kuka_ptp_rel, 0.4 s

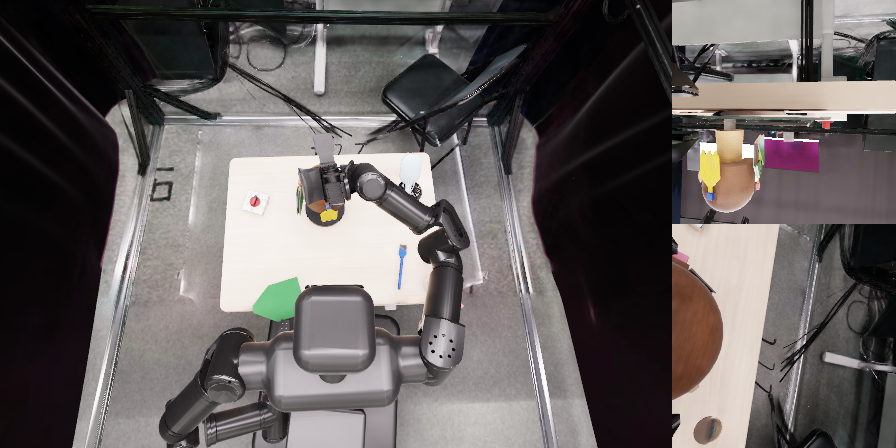R joints -69 -19 56 -91 -128 45 -87, 553 12 277, 63 12 -77, 19 -98 0, 101. L joints 42 41 -66 -115 125 -63 -63, 117 158 2, 100 -7 -1, 1 -1 100, 25. Camera 25 1 1270, 33 -2 -94, -4 -100 1

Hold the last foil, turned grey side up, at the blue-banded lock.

R: GRIP(100.1)
L: PTP_REL {A1 -2.17, A2 0.10, A3 -0.03, A4 -0.68, A5 -0.51, A6 -0.22, A7 2.81}
L: GRIP(21.0)
